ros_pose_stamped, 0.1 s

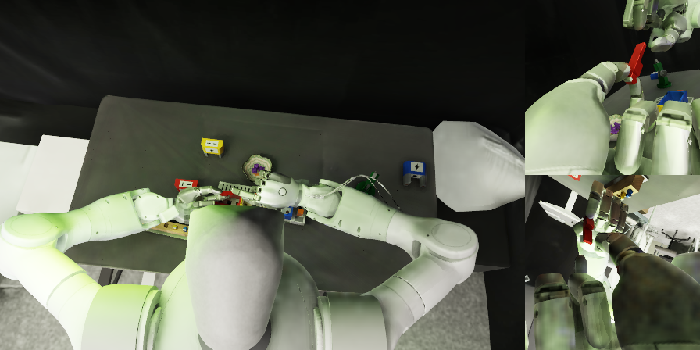R 345 11 222, 25 79 -56, -27 -51 -82, 26, tips -50 -74 198, -48 -107 197, -29 -73 101, -9 -77 96, 10 -85 87. L 362 66 183, 14 -84 52, -21 -54 -82, 9, tips -40 88 190, -42 105 191, -23 80 98, -2 81 92, 15 86 84. Camera 33 -36 1199, 35 -1 -94, 1 -100 1
right_pose: {position: {x: 0.3448, y: 0.0113, z: 0.2217}, orientation: {x: -0.866, y: 0.178, z: -0.046, w: 0.464}}
right_gripper: {position: 0.0256}
right_thumb: {thumb_x: -0.0496, thumb_y: -0.0739, thumb_z: 0.1980}
right_index: {index_x: -0.0478, index_y: -0.1072, index_z: 0.1974}
right_middle: {middle_x: -0.0290, middle_y: -0.0733, middle_z: 0.1008}
right_ring: {ring_x: -0.0090, ring_y: -0.0766, ring_z: 0.0960}
right_little: {little_x: 0.0105, little_y: -0.0846, little_z: 0.0871}
left_pose: {position: {x: 0.3619, y: 0.0660, z: 0.1832}, orientation: {x: 0.113, y: -0.477, z: 0.870, w: 0.058}}
left_gripper: {position: 0.0085}
left_thumb: {thumb_x: -0.0396, thumb_y: 0.0878, thumb_z: 0.1904}
left_index: {index_x: -0.0415, index_y: 0.1048, index_z: 0.1909}
left_middle: {middle_x: -0.0231, middle_y: 0.0801, middle_z: 0.0982}
left_ring: {ring_x: -0.0023, ring_y: 0.0811, ring_z: 0.0925}
left_little: {little_x: 0.0149, little_y: 0.0858, little_z: 0.0839}

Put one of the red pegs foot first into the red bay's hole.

right_pose: {position: {x: 0.3448, y: 0.0113, z: 0.2215}, orientation: {x: -0.866, y: 0.178, z: -0.046, w: 0.464}}
right_gripper: {position: 0.0263}
left_pose: {position: {x: 0.3618, y: 0.0631, z: 0.1831}, orientation: {x: 0.124, y: -0.472, z: 0.871, w: 0.059}}
left_gripper: {position: 0.0000}
left_thumb: {thumb_x: -0.0399, thumb_y: 0.0874, thumb_z: 0.1907}
